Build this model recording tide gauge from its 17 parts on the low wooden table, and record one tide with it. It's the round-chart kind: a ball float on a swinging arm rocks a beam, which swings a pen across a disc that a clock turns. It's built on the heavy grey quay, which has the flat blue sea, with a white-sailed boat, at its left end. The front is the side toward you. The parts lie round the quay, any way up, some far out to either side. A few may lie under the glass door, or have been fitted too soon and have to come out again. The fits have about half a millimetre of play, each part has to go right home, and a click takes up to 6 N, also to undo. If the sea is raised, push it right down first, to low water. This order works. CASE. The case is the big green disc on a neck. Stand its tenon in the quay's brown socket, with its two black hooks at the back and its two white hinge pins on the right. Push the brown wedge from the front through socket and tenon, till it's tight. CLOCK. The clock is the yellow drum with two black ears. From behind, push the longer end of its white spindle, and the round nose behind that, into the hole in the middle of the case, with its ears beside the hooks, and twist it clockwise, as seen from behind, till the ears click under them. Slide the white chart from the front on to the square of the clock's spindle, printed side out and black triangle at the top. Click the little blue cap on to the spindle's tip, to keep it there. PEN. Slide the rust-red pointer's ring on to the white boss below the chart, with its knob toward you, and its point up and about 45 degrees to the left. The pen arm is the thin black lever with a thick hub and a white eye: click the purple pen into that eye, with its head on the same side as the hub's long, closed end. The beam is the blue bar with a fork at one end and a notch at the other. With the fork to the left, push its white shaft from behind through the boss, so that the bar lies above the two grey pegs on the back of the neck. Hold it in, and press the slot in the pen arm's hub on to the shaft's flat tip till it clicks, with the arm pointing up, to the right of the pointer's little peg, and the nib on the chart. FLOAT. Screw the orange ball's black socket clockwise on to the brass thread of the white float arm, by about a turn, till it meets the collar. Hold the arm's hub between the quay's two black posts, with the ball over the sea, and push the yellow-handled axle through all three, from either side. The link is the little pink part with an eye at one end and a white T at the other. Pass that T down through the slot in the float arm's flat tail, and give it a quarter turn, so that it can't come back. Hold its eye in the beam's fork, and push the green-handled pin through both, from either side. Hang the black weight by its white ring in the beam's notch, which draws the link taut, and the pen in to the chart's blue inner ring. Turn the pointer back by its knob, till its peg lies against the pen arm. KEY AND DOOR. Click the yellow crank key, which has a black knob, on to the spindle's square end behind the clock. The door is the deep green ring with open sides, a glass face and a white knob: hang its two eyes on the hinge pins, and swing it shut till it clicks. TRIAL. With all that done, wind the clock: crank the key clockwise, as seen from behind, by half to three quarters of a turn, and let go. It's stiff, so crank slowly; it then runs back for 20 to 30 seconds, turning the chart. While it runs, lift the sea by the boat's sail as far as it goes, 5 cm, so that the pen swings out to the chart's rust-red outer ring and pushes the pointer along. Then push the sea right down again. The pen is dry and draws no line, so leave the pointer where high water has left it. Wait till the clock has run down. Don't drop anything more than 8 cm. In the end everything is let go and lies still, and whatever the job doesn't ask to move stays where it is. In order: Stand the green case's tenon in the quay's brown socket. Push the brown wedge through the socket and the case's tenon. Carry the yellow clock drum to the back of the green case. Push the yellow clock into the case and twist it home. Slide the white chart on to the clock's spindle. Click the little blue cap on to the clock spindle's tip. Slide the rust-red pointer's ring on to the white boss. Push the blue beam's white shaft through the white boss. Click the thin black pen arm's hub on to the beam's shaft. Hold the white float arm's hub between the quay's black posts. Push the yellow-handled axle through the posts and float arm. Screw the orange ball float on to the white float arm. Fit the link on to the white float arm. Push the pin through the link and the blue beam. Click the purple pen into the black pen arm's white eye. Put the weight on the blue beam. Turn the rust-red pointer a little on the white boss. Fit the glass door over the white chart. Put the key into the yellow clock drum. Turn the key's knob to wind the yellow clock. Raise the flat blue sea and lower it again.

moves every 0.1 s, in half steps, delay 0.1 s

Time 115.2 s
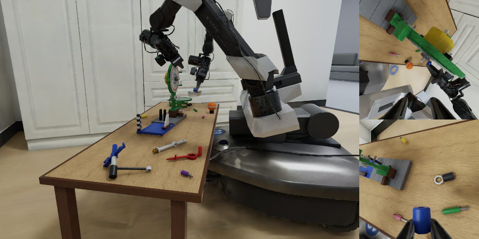C514 R524540582469586460497541591020 L502503522544553573457442569030

R488474448491500505490 L507508505496510509500
R483472439488510502490 L507508503497516514500
R480466425484510502490 L509506506499518514500
R490474444490500504490 L506508507499512508500
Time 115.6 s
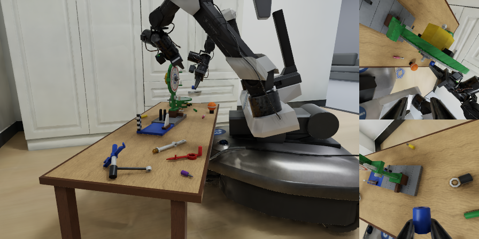C514 R521536572466583456504548588020 L503504523546558567469439573030

R487476445490500504490 L507510505496512509500
R481474439488508502490 L506508502497516514500
R478470425486508503490 L509506506499518514500
R486476443490502504490 L507506505498512510500
